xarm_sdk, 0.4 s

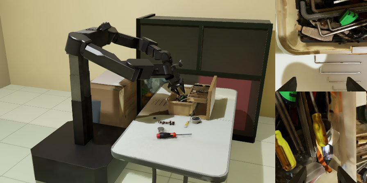R 584 102 136, 45 26 -85, 89 -7 45, 37. L 477 277 174, 30 -1 -95, 0 -100 1, 60. Camera 936 -1734 818, -32 88 -34, 94 34 0
right.set_servo_cartesian([584.3, 101.6, 135.6, 152.0, -15.3, 93.5])
right.set_gripper_position(316)
left.set_servo_cartesian([476.8, 277.3, 173.6, 179.7, -17.8, -0.1])
left.set_gripper_position(509)

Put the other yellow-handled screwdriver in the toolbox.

right.set_servo_cartesian([576.0, 94.8, 168.7, 150.6, -16.7, 95.5])
right.set_gripper_position(507)
left.set_servo_cartesian([477.0, 277.5, 173.5, 179.7, -17.8, -0.1])
left.set_gripper_position(514)
